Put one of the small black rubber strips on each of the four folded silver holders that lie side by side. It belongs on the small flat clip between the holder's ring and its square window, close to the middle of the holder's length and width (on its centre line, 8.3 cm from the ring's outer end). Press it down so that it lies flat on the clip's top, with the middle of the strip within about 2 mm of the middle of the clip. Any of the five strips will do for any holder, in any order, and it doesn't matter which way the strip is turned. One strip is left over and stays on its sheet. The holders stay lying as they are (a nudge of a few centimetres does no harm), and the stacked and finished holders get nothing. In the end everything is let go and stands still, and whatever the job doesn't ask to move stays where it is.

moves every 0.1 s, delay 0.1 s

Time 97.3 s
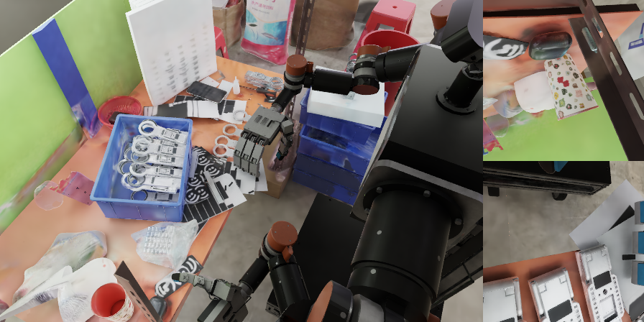C554 R525750442508599490591497542080e609705493 L459719313416533542467530410145e532716287

R502500502
hold
R501500501499500499510
R501500502499500499509
R501500502500500500505
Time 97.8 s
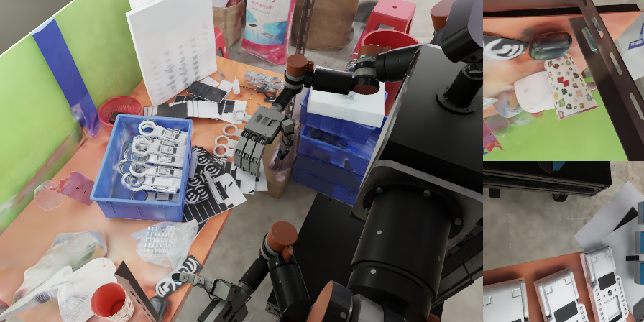C554 R526750443509599489591497542087e609705493 L459719313416533542467530410145e532716287

R501500502
R501500502
R501500502
R501500502e499500496
R501500502e499500496
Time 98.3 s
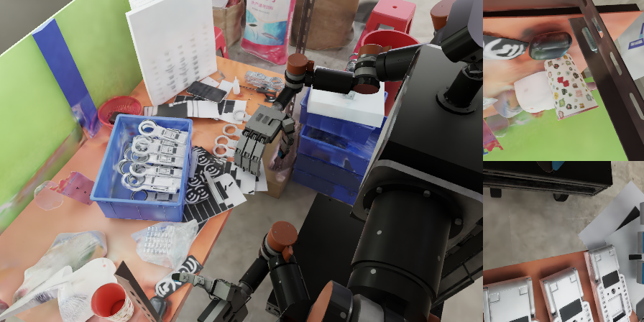C554 R526750444508599489591497542088e609705494 L459719313416533542467530410145e532716287

hold
hold
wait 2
R500501500
R500502500
hold
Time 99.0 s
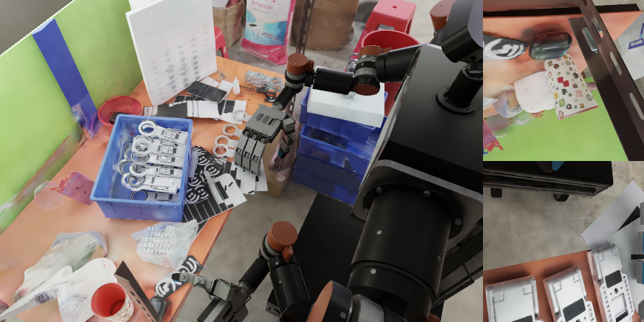C554 R526750444508599489591497542088e609705493 L459719313416533542467530410145e532716287

R500502500
R500502500
hold
hold
hold
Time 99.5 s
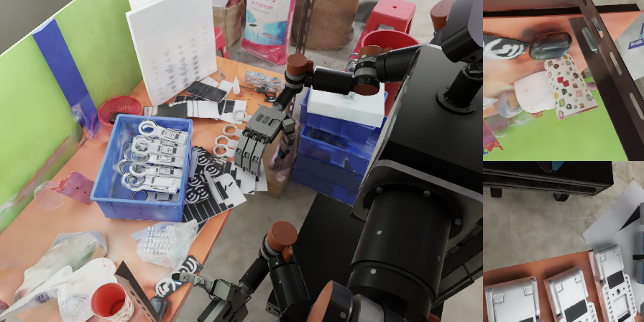C554 R526751444508599489591497542088e609705493 L459719313416533542467530410145e532716287

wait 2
R499500498500500499494
R497500496500500499494
R497500496
R498500496
R499500497
R499501498500500500494
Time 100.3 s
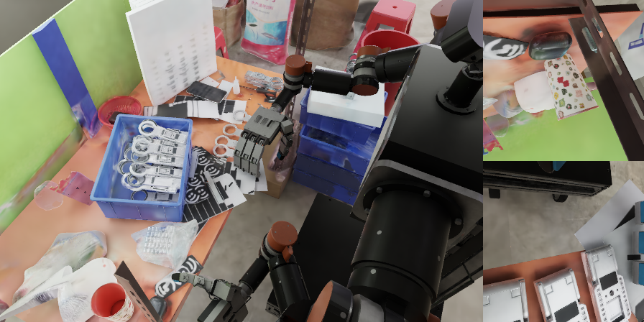C554 R525751442509599489591496542081e608704492 L459719313416533542467530410145e532716287

R498501498500500500494
R498500497
R498500498
R499501498
R499501498
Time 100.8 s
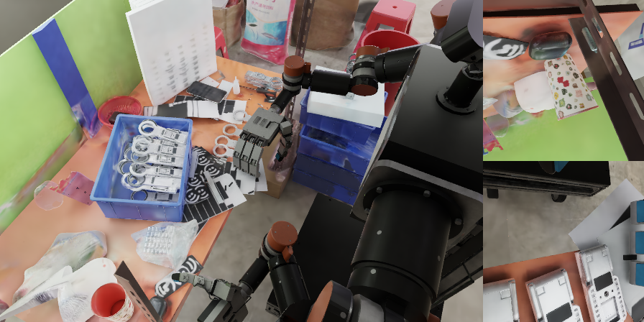C554 R524751441509599489591496542075e607704491 L459719313416533542467530410145e532716287

hold
R499500499500500500494
R499500498500500500494
R499501498
R499501499
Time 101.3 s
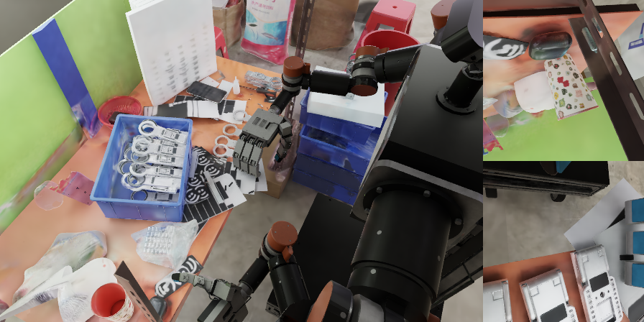C554 R524751440509599488591497542069e606704490 L459719313416533542467530410145e532716287

R499501498
R499501498
R499501498
R499501498
R499500499
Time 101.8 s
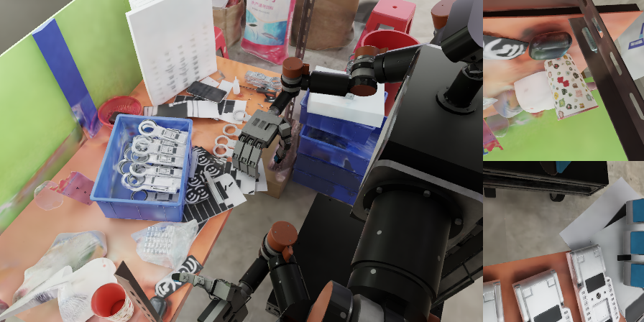C554 R523751439509599489591497542067e606703490 L459719313416533542467530410145e532716287

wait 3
R500500501
R501499501
R501498501
R500497501
hold
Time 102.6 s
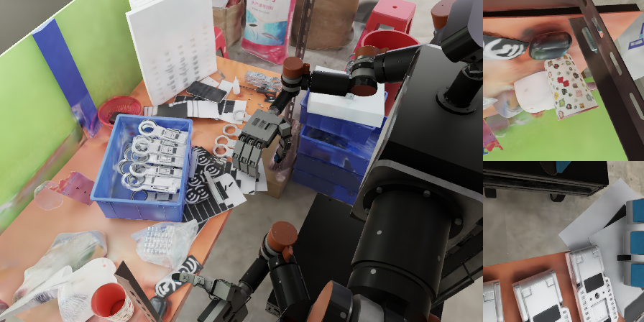C554 R523750439509599489591496542067e605703490 L459719313416533542467530410145e532716287

hold
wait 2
R500500500499500498500
R500499501497500496500
R500499500
R500501500
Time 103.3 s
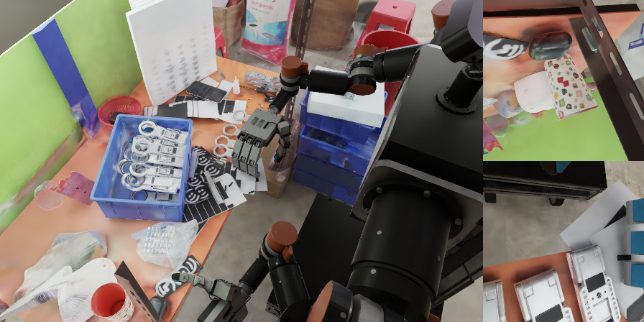C554 R523750440512598486591495542067e604702490 L459719313416533542467530410145e532716287

R500502500
R500502500
hold
hold
hold
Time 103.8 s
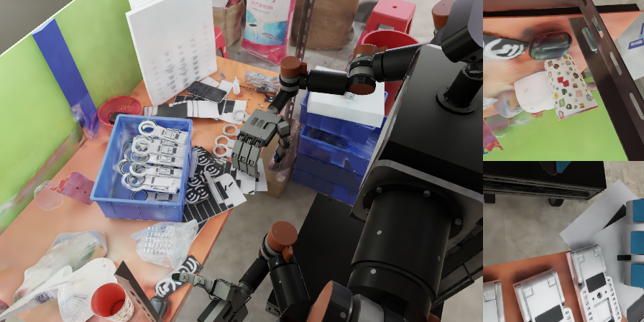C554 R523750439512598486591495542067e604702490 L459719313416533542467530410145e532716287

hold
R500501500
R500502500
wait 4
R501500500
R501498500
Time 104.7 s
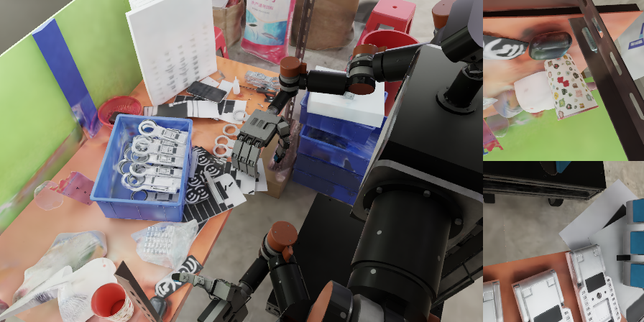C554 R523750439512598486591495542067e604702490 L459719313416533542467530410145e532716287

R501497501
R500496501
R500495500
R500494501
R500493502
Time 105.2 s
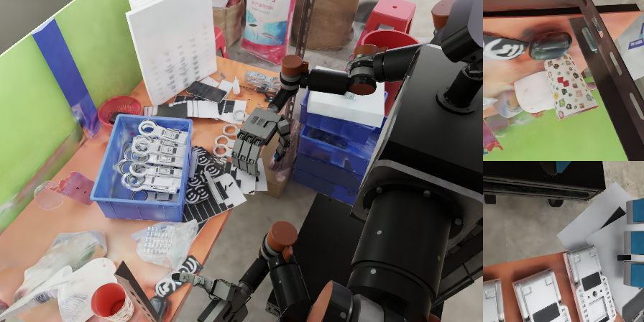C554 R523748440512598486590495542067e605703491 L459719313416533542467530410145e532716287

R500493502
R500495503
R500496504
R501497503
R500497502
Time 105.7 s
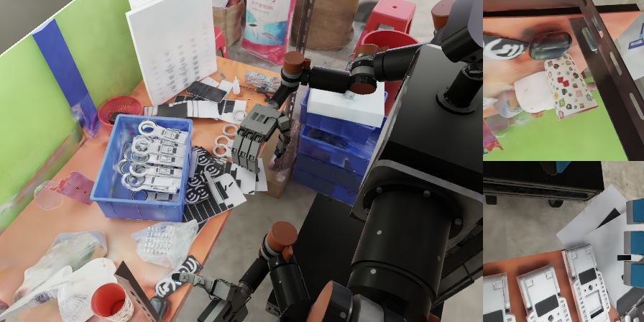C554 R523745441512598486591495542067e606703492 L459719313416533542467530410145e532716287

hold
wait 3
R501500501
R501500502500501500500
R501500503500503500500
R501500504500503500500
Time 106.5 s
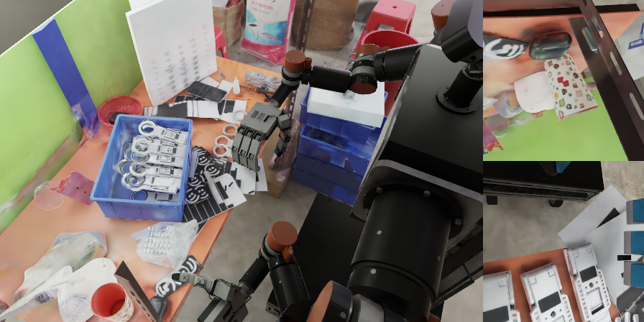C554 R523744442512598486591495540067e607704492 L459719313416533542467530410145e532716287

R502500506500504500500
R502499507500505500500
R503500508501506500500
R503500508501507500500
R503501509500507500500
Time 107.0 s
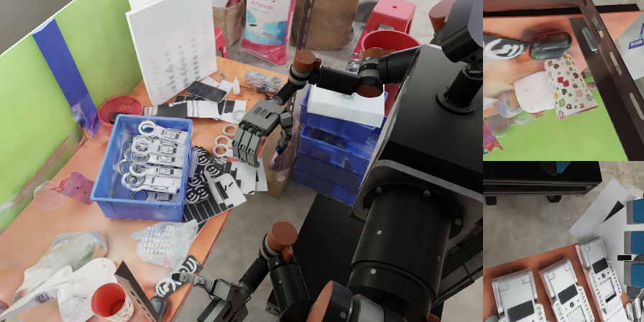C554 R524744446511598486595494531068e615709493 L459719313416533542467530410145e532716287

R503501511500507500500
R503501512500508500500
R503501512500509501500
R503501512500510501500
R503501513500510500500
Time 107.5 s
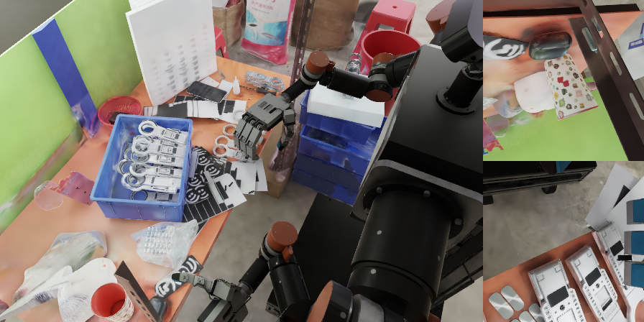C554 R525744452507598484599495515068e624713492 L459719313416533542467530410145e532716287

R503501514500510500500e517508490
R502501514500510500500e517507488
R501500507500506500500
R502500507500506500500
R501500512500509500500
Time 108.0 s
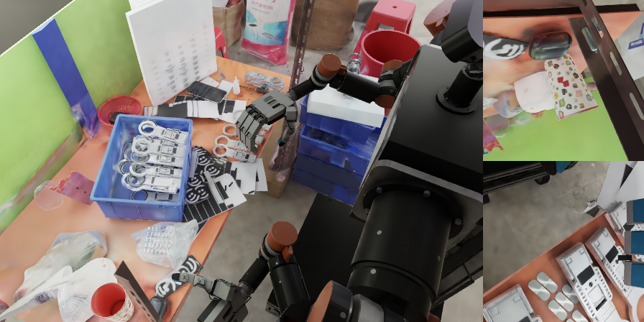C554 R526744458504598483600495499068e632717488 L459719313416533542467530410145e532716287

R501501508500506500500
R501501508500506500500
R501501512500509500500
R501501508500506500500
R501500508500506500500
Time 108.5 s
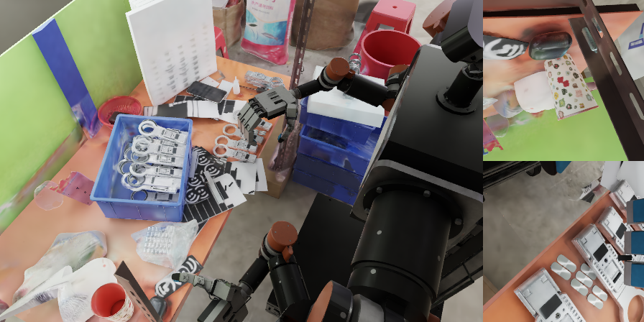C554 R526744463502599483599495486068e638719485 L459719313416533542467530410145e532716287

R500500512500509500500
R501501507500505500500
R500500507500505500500
R499500511501508500500
R500501507500506500500
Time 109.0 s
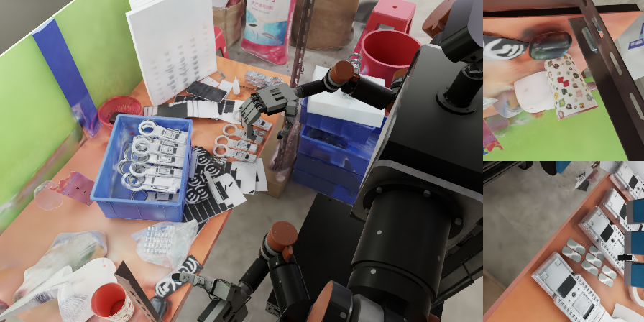C554 R526744469500599484596496473068e641720482 L459719313416533542467530410145e532716287

R500500507500505500500
R500500509500506500500
R500500507500505500500e501500486
R500501507500505500500e500500487
R499500507500505500500
